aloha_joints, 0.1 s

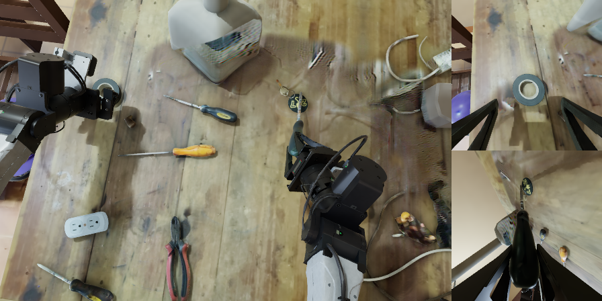R joints -17 117 85 -9 -30 91, 547 -316 145, 78 28 -56, -62 21 -75, 35. L joints -7 148 133 -39 0 0, 634 153 71, 58 -7 -81, -12 -99 0, 97. Camera 385 -163 744, 21 -1 -98, 11 -99 4
[-0.122, 2.579, 2.321, -0.683, 0.002, -0.001, 0.99, -0.305, 2.043, 1.492, -0.160, -0.530, 1.581, 0.36]

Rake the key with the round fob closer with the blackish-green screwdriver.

[-0.122, 2.579, 2.321, -0.683, 0.002, -0.001, 0.99, -0.319, 2.004, 1.466, -0.226, -0.518, 1.598, 0.00]
